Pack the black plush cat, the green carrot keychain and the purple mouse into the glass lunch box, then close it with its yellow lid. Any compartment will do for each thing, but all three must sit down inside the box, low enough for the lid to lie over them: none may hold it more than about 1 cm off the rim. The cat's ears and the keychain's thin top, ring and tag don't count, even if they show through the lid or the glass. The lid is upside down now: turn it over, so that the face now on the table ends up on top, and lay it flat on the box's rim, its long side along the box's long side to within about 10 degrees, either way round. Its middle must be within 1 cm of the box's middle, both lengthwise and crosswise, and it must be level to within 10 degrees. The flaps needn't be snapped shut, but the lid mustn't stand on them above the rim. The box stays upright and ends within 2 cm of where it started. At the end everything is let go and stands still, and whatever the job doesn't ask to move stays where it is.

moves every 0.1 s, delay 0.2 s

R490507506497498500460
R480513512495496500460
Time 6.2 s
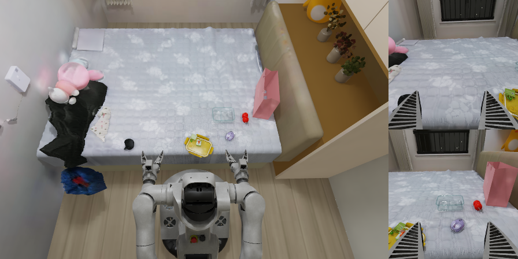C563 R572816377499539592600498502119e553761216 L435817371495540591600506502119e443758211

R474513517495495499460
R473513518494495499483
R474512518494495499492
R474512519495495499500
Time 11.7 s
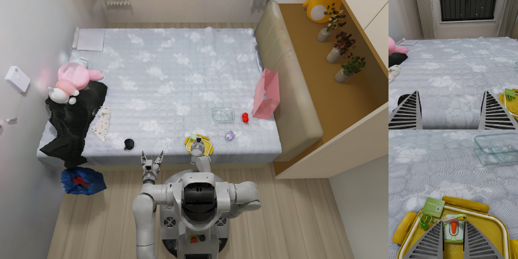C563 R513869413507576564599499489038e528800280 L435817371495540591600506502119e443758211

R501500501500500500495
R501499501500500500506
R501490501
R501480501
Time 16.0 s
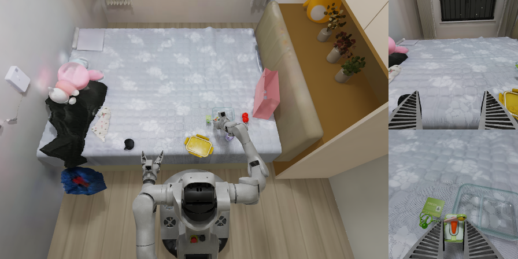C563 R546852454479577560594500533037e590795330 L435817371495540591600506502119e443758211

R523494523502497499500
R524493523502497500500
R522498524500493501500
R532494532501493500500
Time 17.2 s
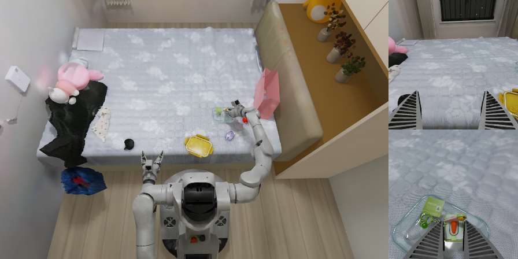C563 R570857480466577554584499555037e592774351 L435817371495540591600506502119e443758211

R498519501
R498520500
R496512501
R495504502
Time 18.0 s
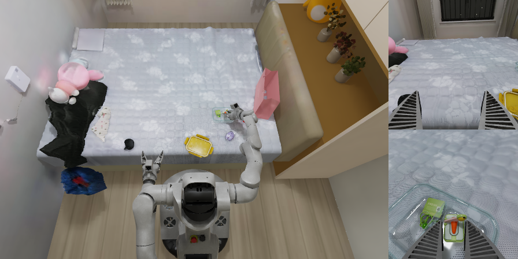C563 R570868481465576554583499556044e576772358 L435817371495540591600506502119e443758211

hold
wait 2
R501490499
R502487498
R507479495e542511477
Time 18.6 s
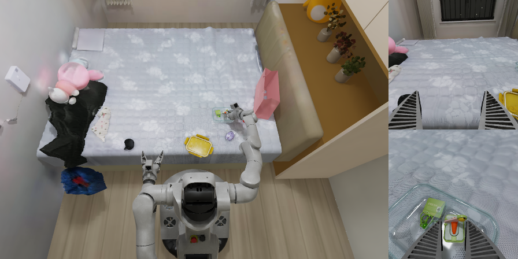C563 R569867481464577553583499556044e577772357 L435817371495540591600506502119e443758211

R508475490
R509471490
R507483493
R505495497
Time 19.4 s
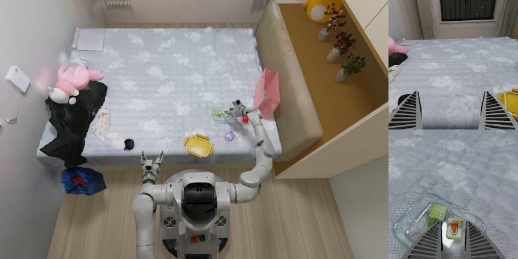C563 R571854478465577553583499556044e594774350 L435817371495540591600506502119e443758211

hold
R499498488501508501535
R500496476502515501535
R503508458500516499518
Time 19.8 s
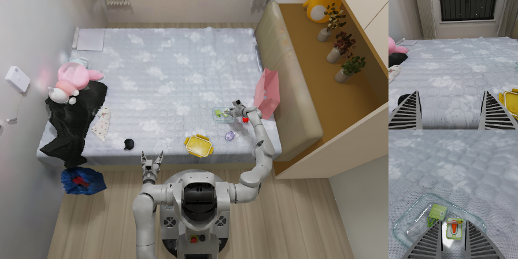C563 R571853479466576555584499554053e595775348 L435817371495540591600506502119e443758211

R501513454500517499500
R498515453500517499500
R495516453500517499500
R492514454500517500500
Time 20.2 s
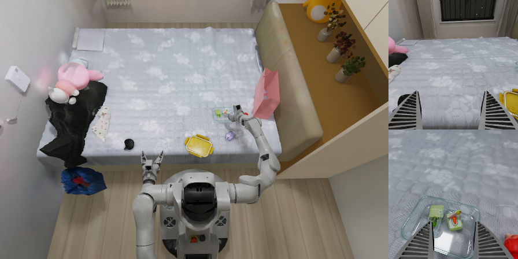C563 R574849469481573566595497530078e601786332 L435817371495540591600506502119e443758211

R491513455500517501500
R491511457500518501500e461533462
R490509458501518501500e454530463
R488508459502518502500
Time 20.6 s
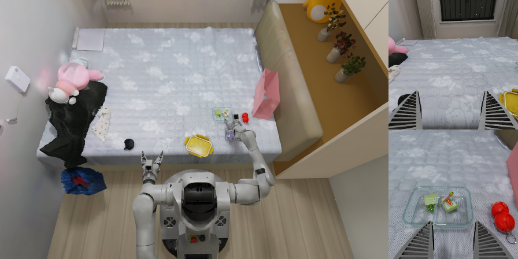C563 R576851454502571571600496502078e593799316 L435817371495540591600506502119e443758211

R493506462502518502500
R495504477501511502500
R497505482501509501500e459508482
R500504480502511500500e452507480
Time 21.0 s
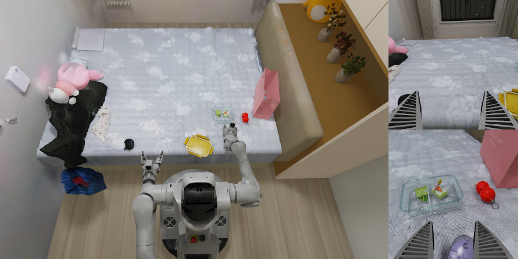C563 R574853439518569570597497478078e577808302 L435817371495540591600506502119e443758211

R490508477501510502500
R495505485500507501500
R497504489500506501500e473499490
R499503490501506500500e471498490
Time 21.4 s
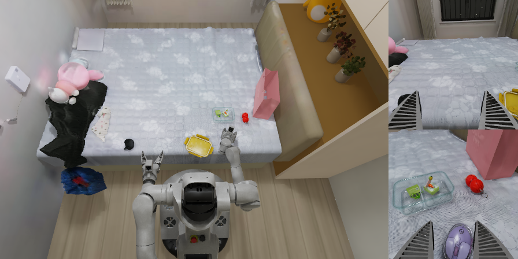C563 R575854432528568568593498464078e563810295 L435817371495540591600506502119e443758211

R495505489501505501500
R497503492501504501500
R499502494500503500500e479497495
R500501494500503500500e475495496
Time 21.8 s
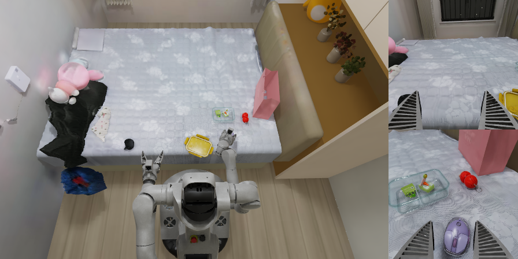C563 R575855429532567567590499457078e555810291 L435817371495540591600506502119e443758211

R496503493500503501500
R498503494500503500500
R499502495500503500500e481495496
R500501497e483495497
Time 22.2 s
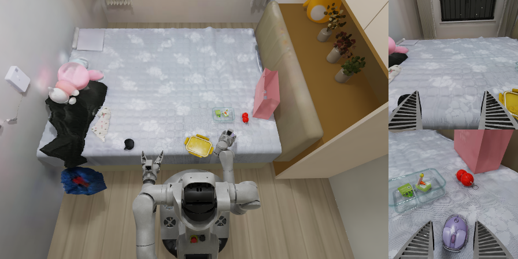C563 R575856427535567565588499453078e548808289 L435817371495540591600506502119e443758211

R497502498
hold
hold
hold
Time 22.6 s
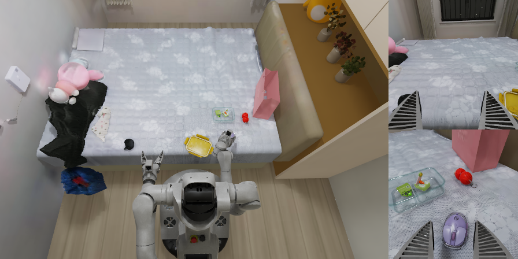C563 R574856426536567565588499452078e544807289 L435817371495540591600506502119e443758211

hold
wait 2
R502508502
R504516504
R507522506
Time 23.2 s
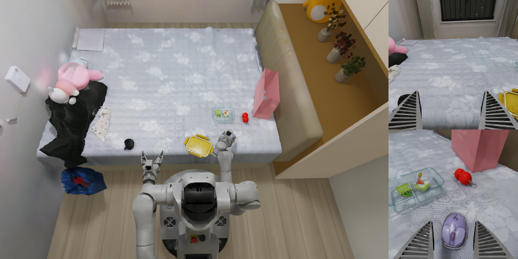C563 R575857426537567565588499452078e544807289 L435817371495540591600506502119e443758211

R507524508e495499503
R506521508e493498504
R500519507
R502510506
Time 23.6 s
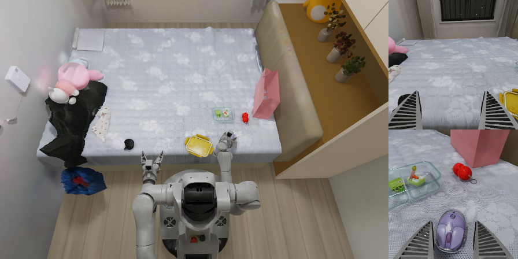C563 R577866428537567564588498452078e545807289 L435817371495540591600506502119e443758211

R503503505
R502500504501500500495
R502499503501500500495
R501498502501500499492
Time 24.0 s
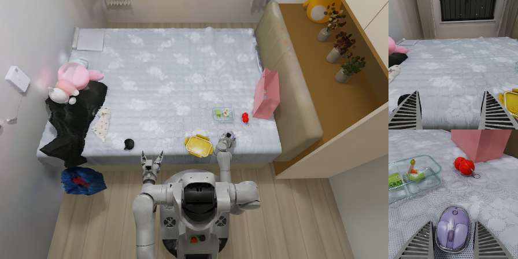C563 R577870429536567564588499452077e544807290 L435817371495540591600506502119e443758211

R501499501500500499492
R500500501500500500492
R499500501500500500492
R499499501500500500492
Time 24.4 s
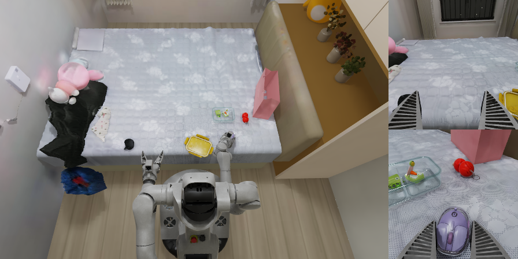C563 R578870429537567565587499451065e544807290 L435817371495540591600506502119e443758211

R499499501500500500492
R499499501500500500492
R499499501500500500495
R499499501500500500495
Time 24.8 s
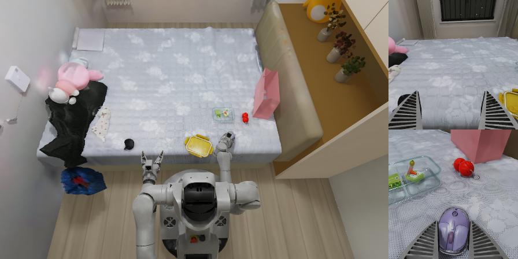C563 R578870429537567565587499451057e544807290 L435817371495540591600506502119e443758211

R499489501500500500506
R499478501
R498466502
R499458502
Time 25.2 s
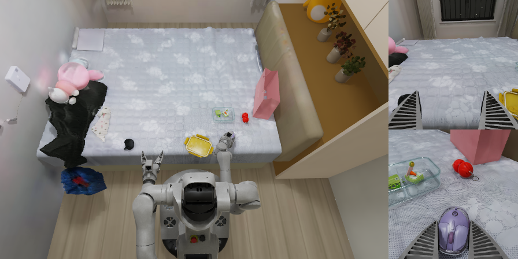C563 R578868429537567564587498451057e544807291 L435817371495540591600506502119e443758211

R499462502e484494509
R499470502e484494508
R499484501
R501494501
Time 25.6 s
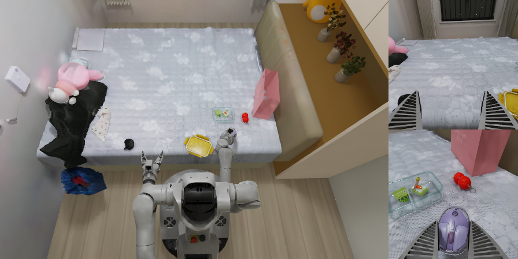C563 R578853429537567564587498452057e540806293 L435817371495540591600506502119e443758211

R502499500
R502499500
R502499500
R502499500
R502499500
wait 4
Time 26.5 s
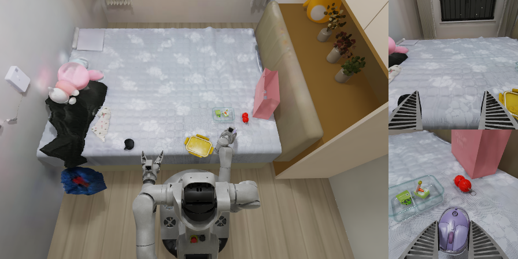C563 R578851430537567564587499452057e538805296 L435817371495540591600506502119e443758211

R500500515
R500501529500502500500
R499500537501503500500
R499499539501503501500
R499499538501503501500
R499498539501503500500
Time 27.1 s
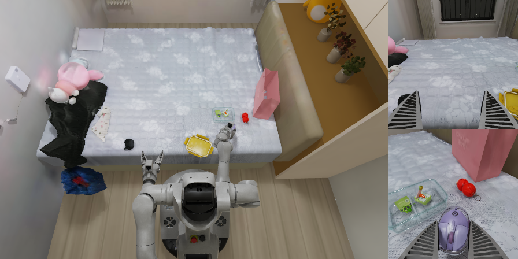C563 R578852440539567563586498449057e537803305 L435817371495540591600506502119e443758211

R499498539
R499498538501502500500
R499498539501503500500e496480537
R499499539500503500500e497477539
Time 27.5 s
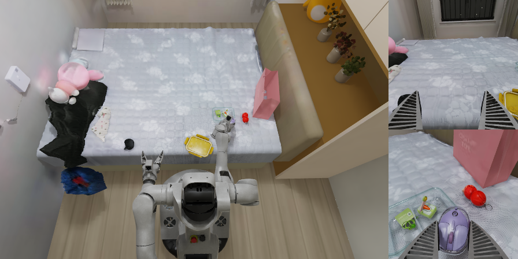C563 R578852455541567562584498446057e536798319 L435817371495540591600506502119e443758211

R494499538501502501500
R497507532
R499516525501501500500
R501520514
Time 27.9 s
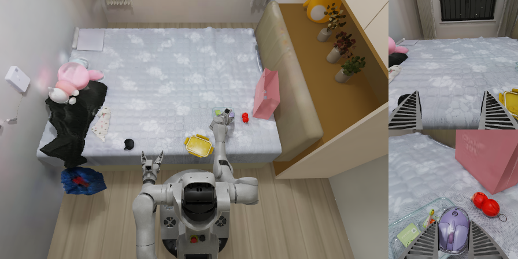C563 R577854469544567560582499442057e536791333 L435817371495540591600506502119e443758211

R501518507
R502513502
R502506500
R501502500500501500514
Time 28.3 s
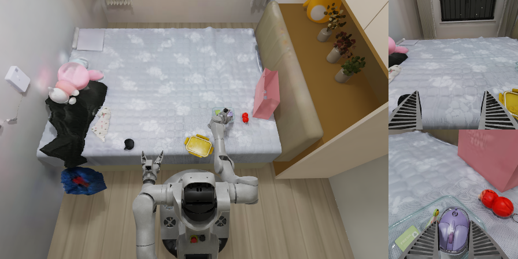C563 R577861474544567560581499442057e537788338 L435817371495540591600506502119e443758211

R501502500500500500507
hold
hold
R499502499
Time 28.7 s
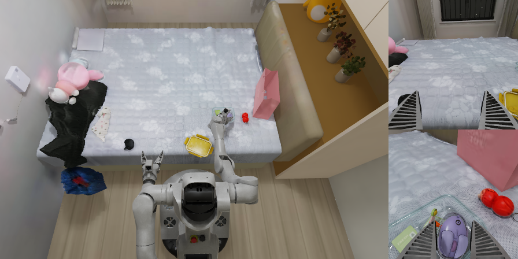C563 R577862474544566560581499441065e537787339 L435817371495540591600506502119e443758211

R499502499
R500502499
R498488497
R496474495
R492469494
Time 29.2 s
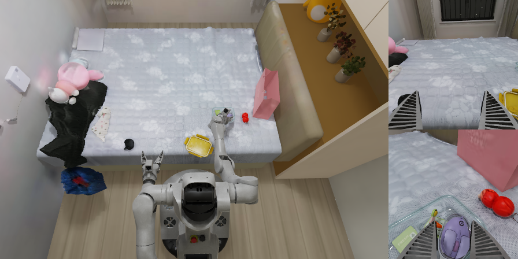C563 R578861474544566560581499441064e537787338 L435817371495540591600506502119e443758211

R490470493
R491483495
R493497498
R495503499
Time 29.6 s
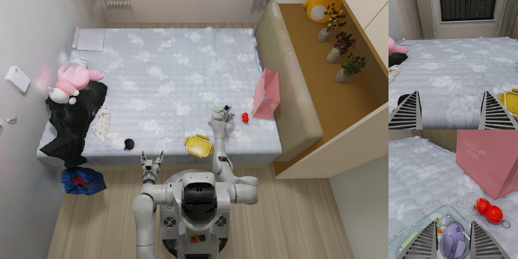C563 R577848472545566560581498441064e535788336 L435817371495540591600506502119e443758211

R495503500
R495502500
R496502500
R496501500
R496501500
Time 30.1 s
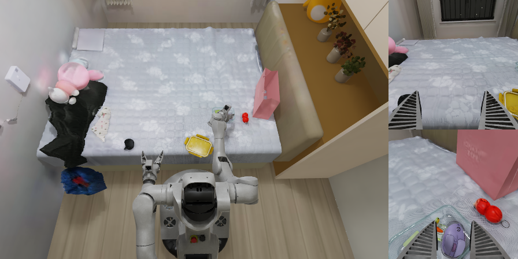C563 R577848471545566560581498441064e535788336 L435817371495540591600506502119e443758211

R496501500
R496502500
R496502500
R497501500
R497501500
R497501500
R498501500
R498501499
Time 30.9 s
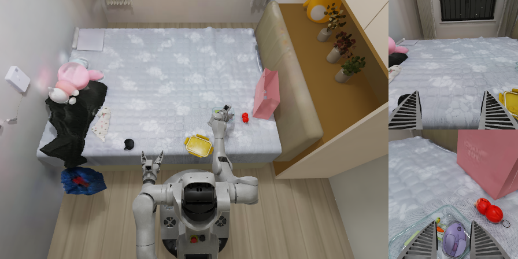C563 R576848472545566560581499441064e535788336 L435817371495540591600506502119e443758211

hold
hold
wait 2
L489508507498496499467
L478516514497491498467
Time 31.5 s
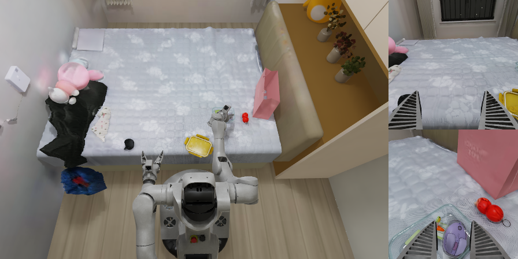C563 R576848471544566560581499442064e534788336 L435817371495540591600506502119e443758211

L481510513498492498486
L483511514498492498500
L477516516497490497500e500536522
L474518519497489497500e499541528
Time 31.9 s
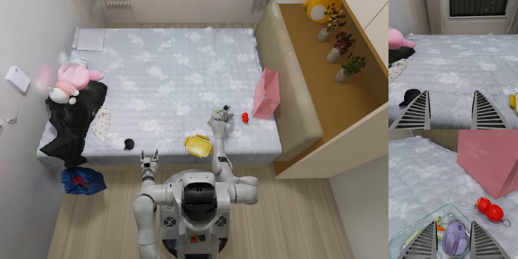C563 R576848471544566560581499442064e534788336 L429822374489544589599504510084e445766214

L484511513498494499500
L485510514498494498500
L477517515497491497500
L474518519497489497500
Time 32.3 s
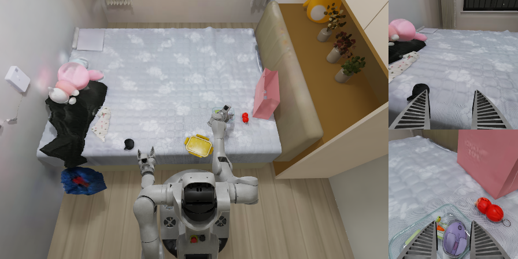C563 R576848471544566560581499442064e534788336 L419828380478548585597502524085e446781224

L484511513498493498500e499523525
L484510514498493498500e496522527
L477516516496491498500
L475518519496490497500
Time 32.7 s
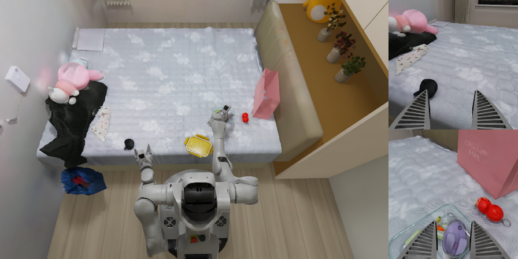C563 R576848471544566560581499442064e534788336 L411834385469552580593500536085e448792235

L485511514498493498500
L486511514499493498500
L479516516497491497500e500517536
L474519518496489497500e498518544
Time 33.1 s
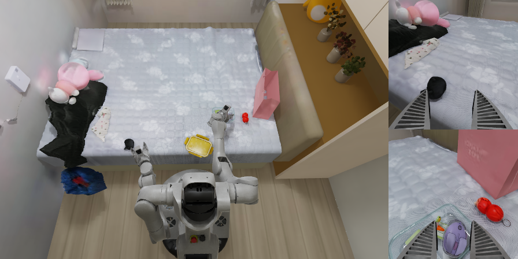C563 R576848471544566560581499442064e534788336 L402840390462557573588500547085e449801249

L485510515498494498500
L485510515498494498500
L480515515497491498500
L481515516497491498500
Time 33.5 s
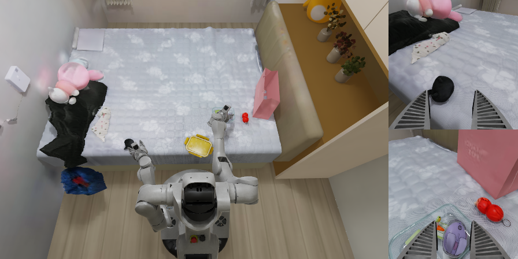C563 R576848471544566560581499442064e534788336 L393846395455561565582499557085e449806262

L484512513498493498500e493505528
L487509511498494498500e489503521
L486505509499495499500
L490504509499497499500
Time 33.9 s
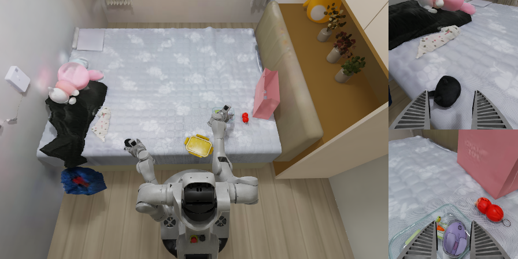C563 R576848471544566560581499442064e534788336 L386853399450565557575499566085e449809274

L493504507499497499500
L495504506
L496504504500498500500e491500504
L496503503e490500503
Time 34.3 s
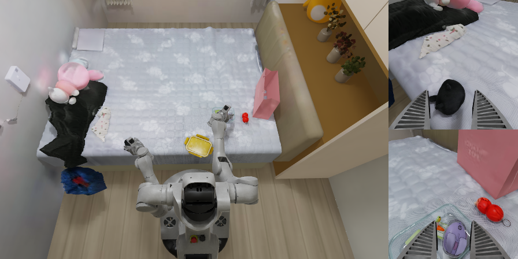C563 R575848471544566560581499442064e534788336 L382854402448566554572500570085e447810280

L495502503499499500500
L496503503499498499500
L496503503
L499502502
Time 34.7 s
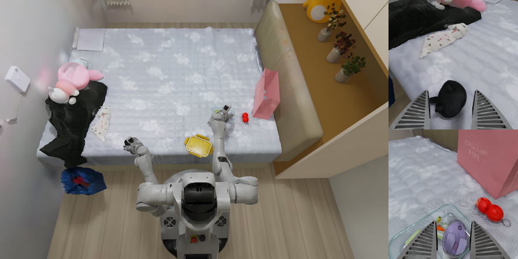C563 R575848471544566560581499442064e534788336 L381856403447567552570500571085e445810282

hold
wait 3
L498506502500508500500
L496512503500516500500
L490520498498519501500
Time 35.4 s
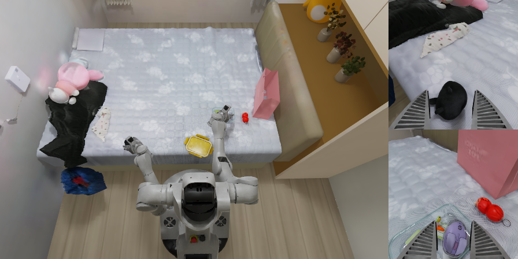C563 R575848471544566560581499442064e534788336 L380856404448567553571499570085e443810282

L490524499498519501500
L489525502499511502500
L489527504499503502500
L495518503
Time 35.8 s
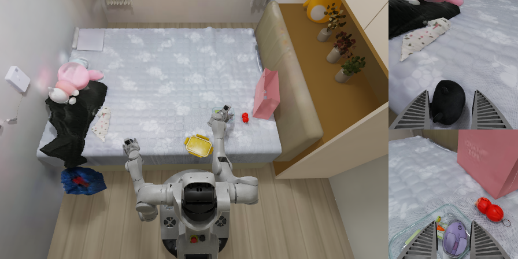C563 R575848471544566560581499442064e534788336 L378864406463567564586499551085e428806273

L497506502
L498500502500501501495
L499500501500501500495
L499499500500500500495
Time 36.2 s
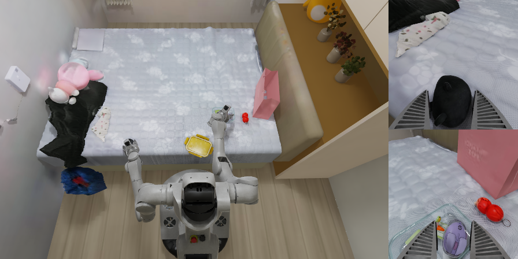C563 R575848471544566560581499442064e534788336 L376870407463568564587500550085e425805273

L498500499500500501495
L499500500500500501495
L499500500500500500495
L499501499500500500495
